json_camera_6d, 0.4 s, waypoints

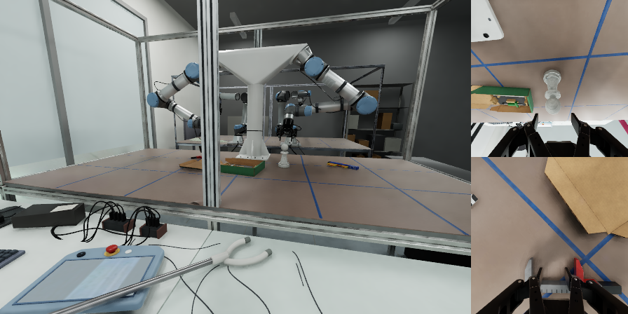R -236 -6 1691, 0 98 19, -85 10 -51, 50. L 350 -117 1402, -23 85 -48, 94 7 -33, 75. Camera 341, 0 -98 -20
{"right": {"position": [-0.236, -0.006, 1.691], "rotation": [0.521, 0.160, -0.838, -0.853, 0.103, -0.511], "gripper": 0.050}, "left": {"position": [0.350, -0.117, 1.402], "rotation": [0.244, 0.528, 0.813, 0.941, 0.074, -0.330], "gripper": 0.075}}

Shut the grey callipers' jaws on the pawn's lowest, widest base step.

{"right": {"position": [-0.237, -0.051, 1.682], "rotation": [0.521, 0.160, -0.838, -0.853, 0.103, -0.511], "gripper": 0.050}, "left": {"position": [0.350, -0.117, 1.402], "rotation": [0.243, 0.528, 0.813, 0.941, 0.074, -0.330], "gripper": 0.075}}
